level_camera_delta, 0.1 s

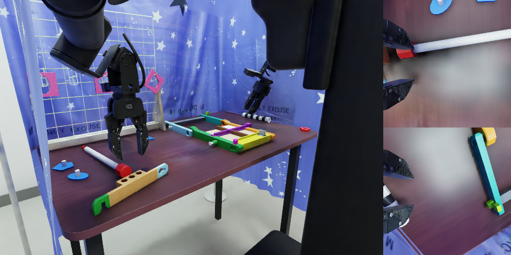R 297 224 1132, -39 90 20, -14 -27 95, 46. L -167 230 549, 1 100 2, 80 -2 60, 54. Camera 281, 0 27 96, 100 1 0

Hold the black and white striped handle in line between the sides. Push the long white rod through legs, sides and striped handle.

R523500498491541507501 L487497470495483499501
